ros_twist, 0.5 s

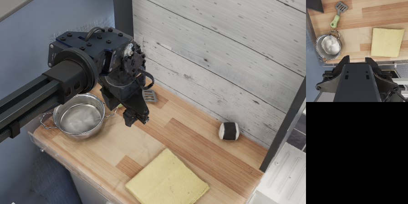R 262 60 150, 9 10 -99, -12 -99 -11, 33. Camera 30 -175 610, 47 36 -80, 61 -80 0

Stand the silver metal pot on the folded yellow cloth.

twist: {linear: {x: -0.012, y: 0.087, z: -0.082}, angular: {x: 0.13, y: 0.07, z: -0.06}}
gripper: {position: 0.032}
